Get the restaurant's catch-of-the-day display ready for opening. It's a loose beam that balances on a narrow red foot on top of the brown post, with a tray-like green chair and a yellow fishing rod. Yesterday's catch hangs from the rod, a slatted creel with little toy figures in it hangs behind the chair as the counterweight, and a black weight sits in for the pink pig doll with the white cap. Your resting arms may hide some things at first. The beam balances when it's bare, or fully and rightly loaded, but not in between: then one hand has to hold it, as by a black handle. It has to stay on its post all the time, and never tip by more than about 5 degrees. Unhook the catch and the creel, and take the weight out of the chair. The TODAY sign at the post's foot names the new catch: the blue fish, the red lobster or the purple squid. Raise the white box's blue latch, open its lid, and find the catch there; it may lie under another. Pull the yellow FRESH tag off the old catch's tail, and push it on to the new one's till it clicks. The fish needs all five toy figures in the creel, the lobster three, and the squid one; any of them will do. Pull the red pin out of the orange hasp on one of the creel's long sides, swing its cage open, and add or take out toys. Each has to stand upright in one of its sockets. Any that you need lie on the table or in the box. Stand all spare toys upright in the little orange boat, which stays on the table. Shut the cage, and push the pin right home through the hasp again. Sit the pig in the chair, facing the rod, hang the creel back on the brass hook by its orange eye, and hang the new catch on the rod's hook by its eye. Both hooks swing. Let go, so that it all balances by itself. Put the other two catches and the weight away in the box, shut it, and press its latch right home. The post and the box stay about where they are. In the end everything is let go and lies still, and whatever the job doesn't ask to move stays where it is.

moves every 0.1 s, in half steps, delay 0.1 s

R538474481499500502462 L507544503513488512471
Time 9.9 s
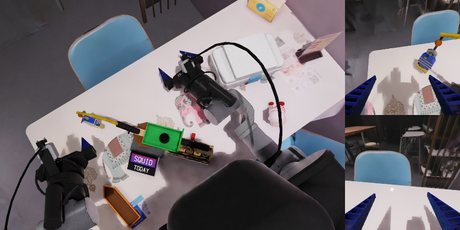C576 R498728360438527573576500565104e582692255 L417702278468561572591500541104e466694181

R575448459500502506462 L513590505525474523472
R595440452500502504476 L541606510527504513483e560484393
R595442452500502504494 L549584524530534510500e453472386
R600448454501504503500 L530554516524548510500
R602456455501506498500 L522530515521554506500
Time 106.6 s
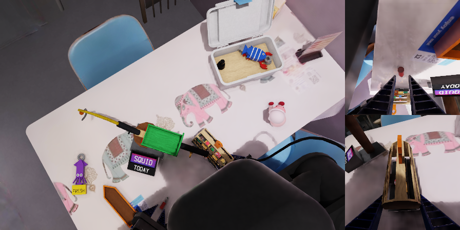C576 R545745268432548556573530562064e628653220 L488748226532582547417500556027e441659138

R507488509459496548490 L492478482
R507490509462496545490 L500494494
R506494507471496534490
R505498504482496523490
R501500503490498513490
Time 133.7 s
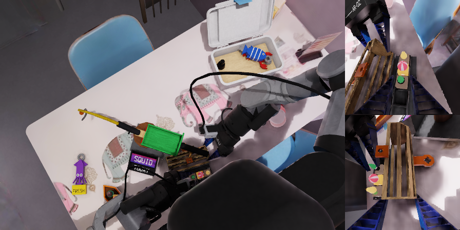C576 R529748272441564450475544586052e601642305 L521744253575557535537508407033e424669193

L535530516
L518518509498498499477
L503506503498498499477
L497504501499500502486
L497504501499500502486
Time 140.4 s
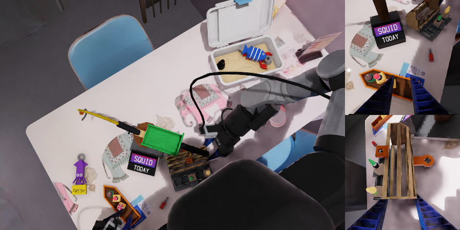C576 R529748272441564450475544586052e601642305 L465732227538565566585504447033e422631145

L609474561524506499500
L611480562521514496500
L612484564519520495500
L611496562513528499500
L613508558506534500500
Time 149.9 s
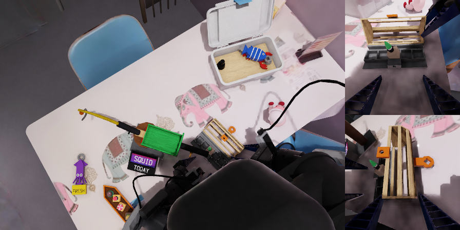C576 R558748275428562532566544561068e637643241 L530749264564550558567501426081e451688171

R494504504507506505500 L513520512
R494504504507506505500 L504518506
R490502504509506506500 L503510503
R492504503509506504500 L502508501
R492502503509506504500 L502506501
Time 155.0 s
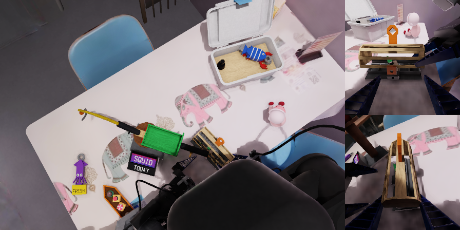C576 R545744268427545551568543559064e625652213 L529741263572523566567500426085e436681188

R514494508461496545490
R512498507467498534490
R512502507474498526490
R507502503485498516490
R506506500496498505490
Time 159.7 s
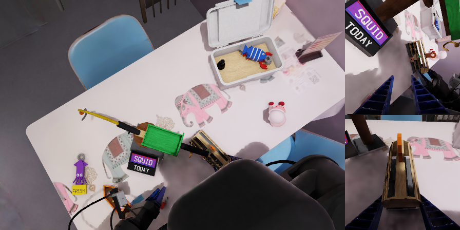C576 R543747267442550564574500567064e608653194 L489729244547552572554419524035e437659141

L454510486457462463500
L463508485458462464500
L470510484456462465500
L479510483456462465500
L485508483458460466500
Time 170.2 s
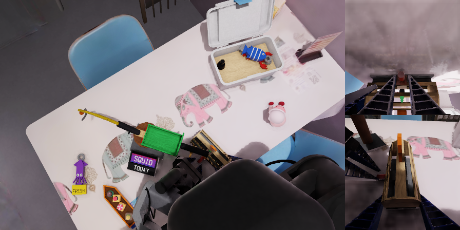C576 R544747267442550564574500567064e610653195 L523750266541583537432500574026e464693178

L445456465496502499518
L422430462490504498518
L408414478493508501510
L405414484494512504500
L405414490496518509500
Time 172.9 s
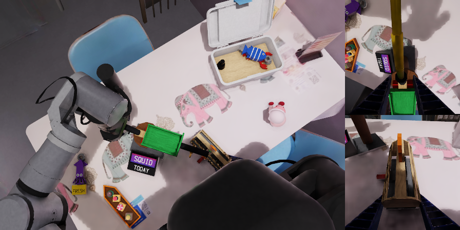C576 R544747267442550564574500567064e610653195 L462703291500600500534500594037e430636235

L499500502500500500477
L502500501500500500490
L502500501500500500490
L502500501500500500490
hold
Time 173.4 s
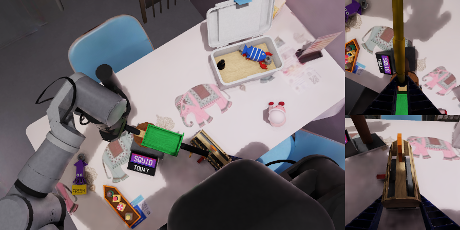C576 R544747267442550564574500567064e611652196 L462703291500600500533500594018e430635235

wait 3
R500476500
R500450500
R480448468485476505490
R460456439470450510490
R445450422472440517490
R434442418477440525490
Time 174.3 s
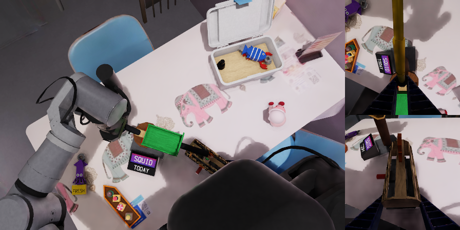C576 R539737258427555542557514581064e625645209 L462703291500600500533500594018e430635235

R413452452462460530490
R393458494448478529490
R427470505472488517490
R477490499496494505490
R500504496
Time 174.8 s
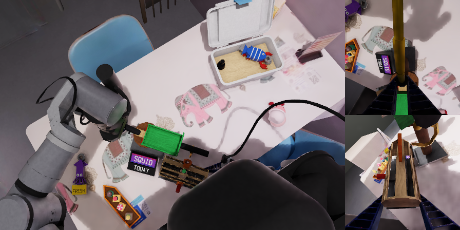C576 R521727251410544507530547583064e635650245 L462703291500600500533500594018e430635235

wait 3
R503502503
R505502509
R508502512
R508502512
R507506514
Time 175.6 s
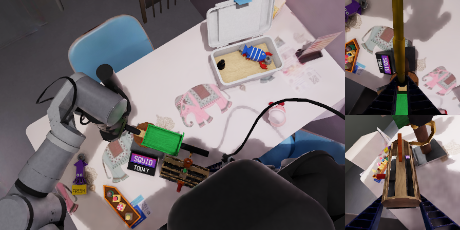C576 R521727252411544507530547583064e635650247 L462703291500600500533500594018e430635235

R508508518
R509510521
R508512523503500499490
R508514523505500498490
R508512523505500498490
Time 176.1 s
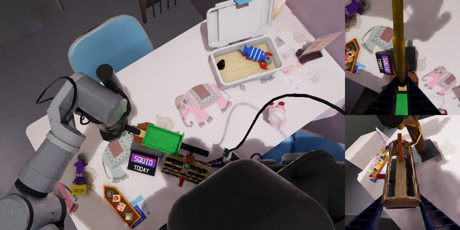C576 R523729256411545507530546584064e635650249 L462703291500600500533500594018e430635235

R509512525517500494490
R510514530530500490490
R510510528533502487490
R512506530533502487490
R512504530533502487490
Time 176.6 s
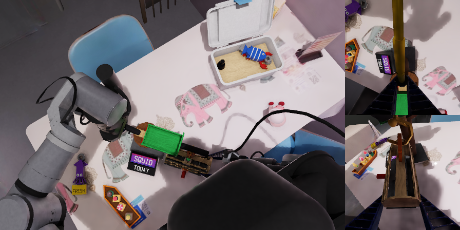C576 R526733263414549517532524592064e634651242 L462703291500600500533500594018e430635235

R512506529533500487490
R509506521525500493490
R507510516515502495490
R503508508508502497490
R502504501
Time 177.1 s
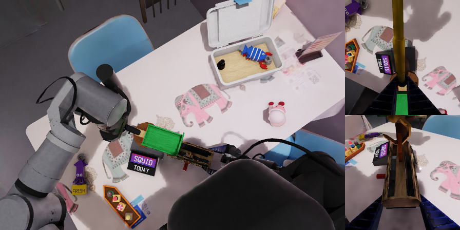C576 R527734269418550529533501594064e632653230 L462703291500600500533500594018e430635235

hold
hold
hold
hold
R502500501500500500524
R502500501500500500524
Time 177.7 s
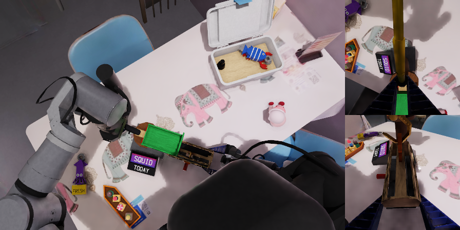C576 R527735269418550529534500594067e632653229 L462703291500600500533500594018e430635235

R502500501500500500517
hold
hold
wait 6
R514488501
R529476503
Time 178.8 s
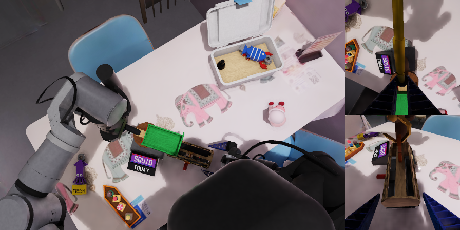C576 R528734269418550529534500594086e633651230 L462703291500600500533500594018e430635235

R565474504496502499500
R598480507494504498500
R615490509496504499500
R618496511496506499500
R619500515498512499500
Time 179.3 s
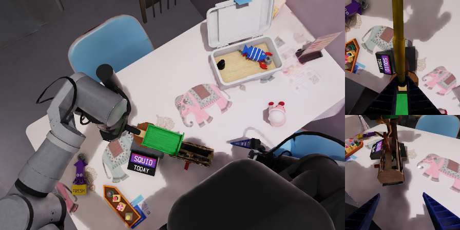C576 R549729271419550530536503593086e638635232 L462703291500600500533500594018e430635235

R618500517501514503500
R620504524508524507500
R619508530513534510500
R616504538513542512500
R611498545512544513500
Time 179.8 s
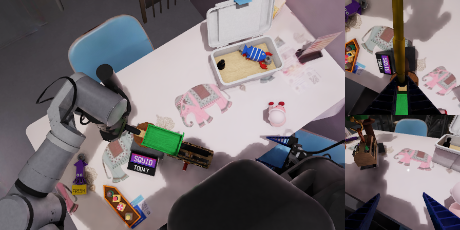C576 R579728277424542550556502583086e637631226 L462703291500600500533500594018e430635235

R598494563512536513500
R586496575511526511500
R543504597514506508500
R509514607515490506500
R494508569509490504500
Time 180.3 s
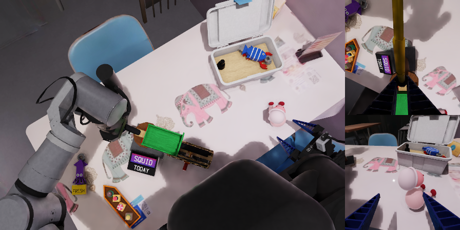C576 R599728296433528568572501570086e635641225 L462703291500600500533500594018e430635235

R498506521
R497504497
R496502499
R496500499
R496500499
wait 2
R483506515500496500500
R469510529500494500500
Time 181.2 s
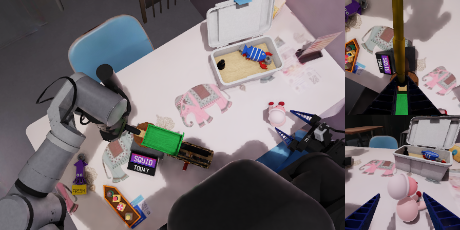C576 R598729302430526567569500572086e635646231 L462703291500600500533500594018e430635235

R464510535500492500500
R466512532500492500500
R479508520500494500460
R496504505500498500460
R504504500499500497474
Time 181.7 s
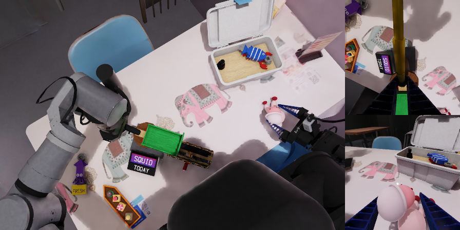C576 R590731309427525563565500576069e635649236 L462703291500600500533500594018e430635235

R505506498499500497484
R505506498499500497486
R505508498499500497486
R505508498499500497486
R505506498
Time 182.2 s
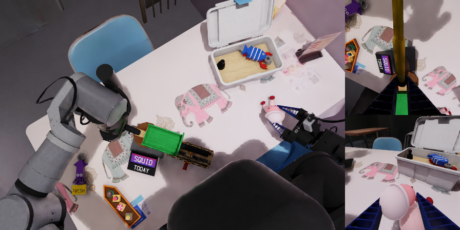C576 R590731309426524563565500576061e635649236 L462703291500600500533500594018e430635235

R505506498
R505508498
R505508498
R505506498
R505506498
R504506500
R504506500
R505506498
R505506498
R504506500
R504506500
R505506498
R505486498
R504466500
R500452500500500500488
R495444502501500503492
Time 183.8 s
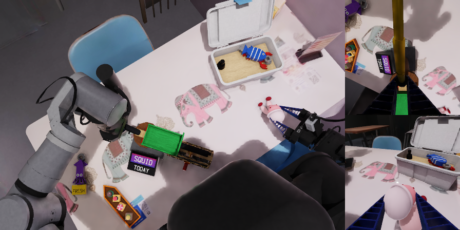C576 R591727308427527563565500576054e636645236 L462703291500600500533500594018e430635235

R497464503501500503494
R497484503502500501494
R497492503502500501494
R497492503501500503504
R499492504
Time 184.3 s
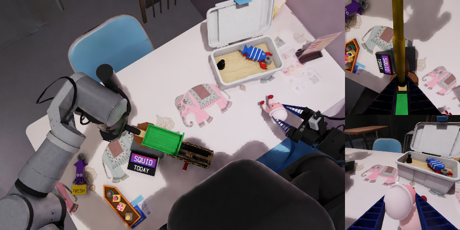C576 R591723308427527563565500576054e637640235 L462703291500600500533500594018e430635235

R499492504
R499496502
R499496502
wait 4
R455468510526506489500
R410438520554512478500
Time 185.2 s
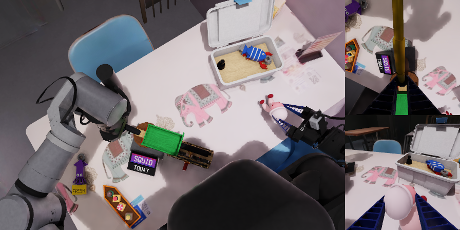C576 R590721309428525565566495575054e636641233 L462703291500600500533500594018e430635235

R385420523560512479500
R389422531558512478500
R390424538554510478500
R388428543549510479500
R388434548543506478500
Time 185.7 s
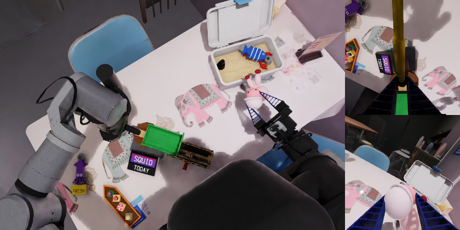C576 R563704317438503579565446553054e623656212 L462703291500600500533500594018e430635235

R385438551536504480500
R386446553526500478500
R383454556517496479500
R378462552504486480500
R374468546491480479500
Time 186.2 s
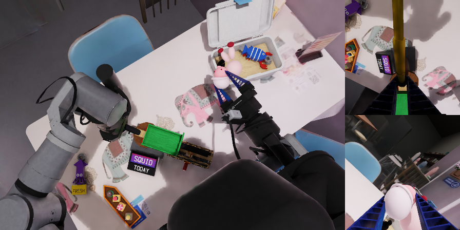C576 R534692330438499578550423539054e610674219 L462703291500600500533500594018e430635235

R369470527477468478500
R365474509462460481500
R378470481455454484500
R391470461449454486500
R413468437447458492500e486414665
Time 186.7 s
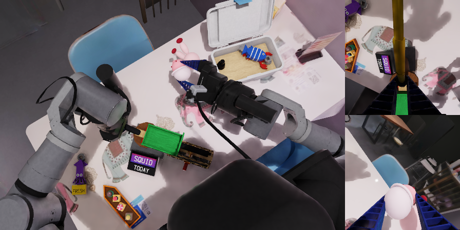C576 R502688332419533548519437575054e616672264 L462703291500600500533500594018e430635235

R430468422445462497500e476422620
R451468403440468504500
R466464392441474509500
R487464383443482514500
R503464380444490516500
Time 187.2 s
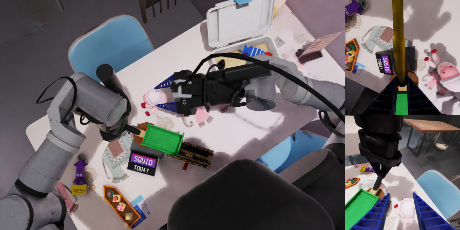C576 R487679306409542498492487599048e613657289 L462703291500600500533500594018e430635235

R519468378445498519500
R500500500500500500500
R500500500500500500500
R501488486490502504500
R504498478492500503500
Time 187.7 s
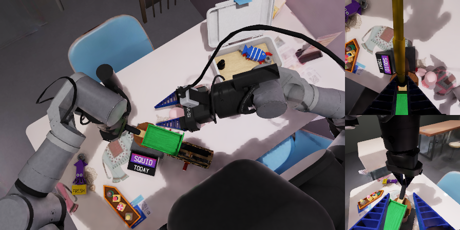C576 R488674292406532487490510599048e616658285 L462703291500600500533500594018e430635235

hold
hold
hold
hold
R519538538494504483540
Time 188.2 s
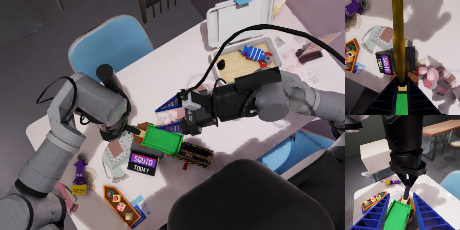C576 R488674290406531487490512599048e617658284 L462703291500600500533500594018e430635235

R538576578487510467540
R549592599491520458537
R551594594494526455518
R553606560507526466507
R556616531518526477500
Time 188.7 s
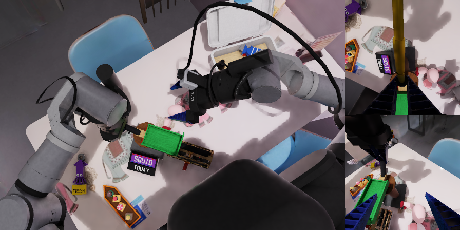C576 R499694309418557499511517598097e617653288 L462703291500600500533500594018e430635235

R560624496513518488500
R558620484510512497500
R564626480506510500500
R566626481507510503500
R569628478507510503500
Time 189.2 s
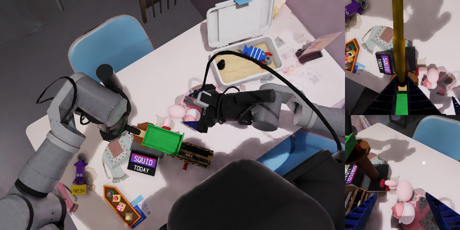C576 R513724310422560518525503597097e624659273 L462703291500600500533500594018e430635235

R569628474506510502500
R543578483502508501500
R518530492
hold
hold
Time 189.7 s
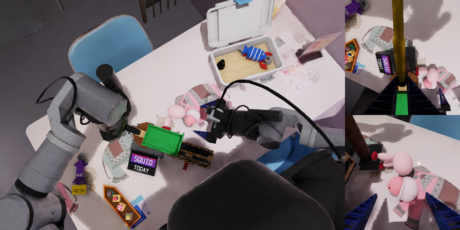C576 R523742306422558525530500595097e625664262 L462703291500600500533500594018e430635235

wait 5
R484514507501514503494
R471530512502528505494
R470534512499520504494
R472530517498506499500
R481514514501500498487
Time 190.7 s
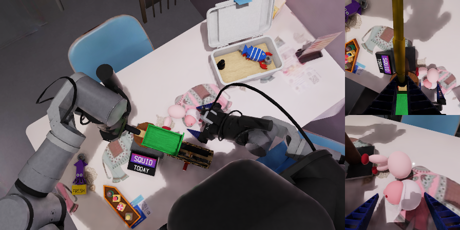C576 R518748308425556534541500591091e619674251 L462703291500600500533500594018e430635235

R495504502500500500487
R502502501500500500487
R502502501500500500487
R502502501500500500487
R500500500500500500487
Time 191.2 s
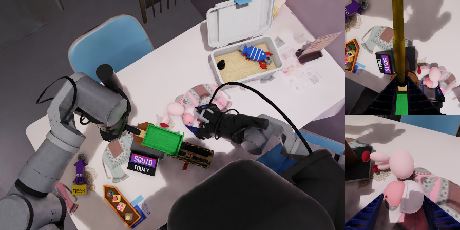C576 R516749310425556534542500591071e617676252 L462703291500600500533500594018e430635235

R500500500500500500487
R500500500500500500487
R500500500500500500487
R500500500500500500487
R500500500500500500487
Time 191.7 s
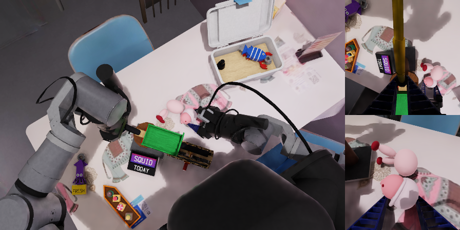C576 R516749309425556534542500591051e617676252 L462703291500600500533500594018e430635235

R500500500500500500487
R500500500500500500487
R500500500500500500487
R500500500500500500487
R500500500500500500494
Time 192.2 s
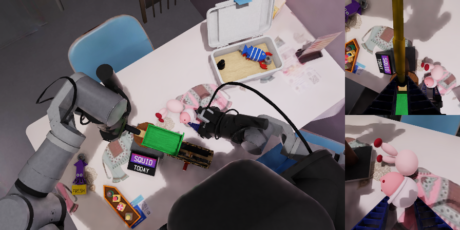C576 R516749309425556534542500591044e617676252 L462703291500600500533500594018e430635235

R500500500500500500494
R500500500500500500494
R500500500500500500504
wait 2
R501492498489506489500
R501482496480510479500
